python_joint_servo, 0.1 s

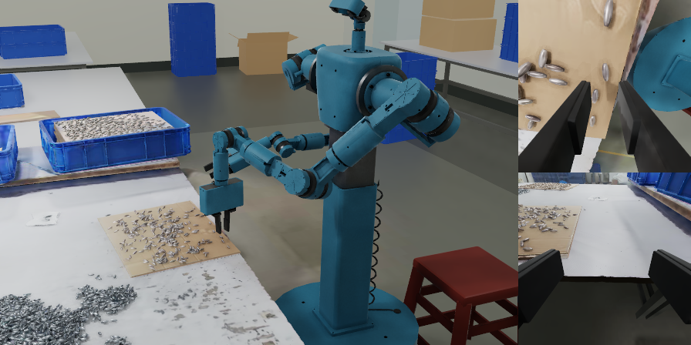R joints 69 -89 75 115 -31 -29 -152, 384 -421 77, 93 0 -36, 1 -100 2, 72. L joints -128 -114 151 -65 -24 103 7, 465 12 39, -1 0 -100, -96 -28 1, 22. Camera 942 1677 861, -32 -88 -34, -94 34 0
right.servo_j([1.208, -1.551, 1.316, 2.009, -0.537, -0.511, -2.660])
right.gripper.move(0.072)
left.servo_j([-2.235, -1.990, 2.644, -1.137, -0.414, 1.796, 0.117])
left.gripper.move(0.022)

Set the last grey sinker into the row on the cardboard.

pass
